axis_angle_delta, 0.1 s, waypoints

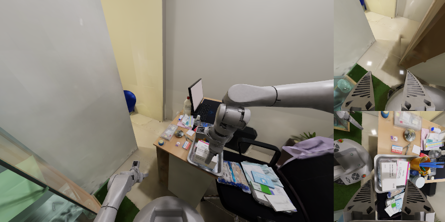R 384 -230 142, 24 -13 -96, 85 -44 28, 119. L 416 237 -217, 46 1 -89, 0 -100 -2, 119. Base. Camera 49 24 642, 84 0 -54, 0 -100 1

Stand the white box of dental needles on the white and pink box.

right position: 0.1 -0.1 0.0; rotation: 0.59 0.76 -0.27 0.2; gripper: 11.9
left position: 0.0 0.0 0.0; gripper: 11.9
base: 0.8 0.4 -0.1
